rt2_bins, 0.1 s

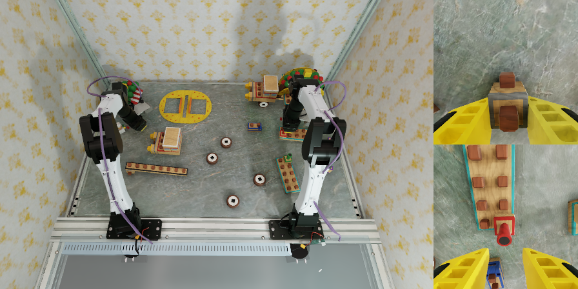R 415 -311 93, -1 0 -100, -99 14 1, 35. L 469 357 22, 17 -17 -97, -67 -74 1, 31. Camera -165 3 954, 49 -1 -87, 0 -100 1

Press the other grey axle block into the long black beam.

0 128 128 128 128 128 128 161 128 128 128 128 128 129 255
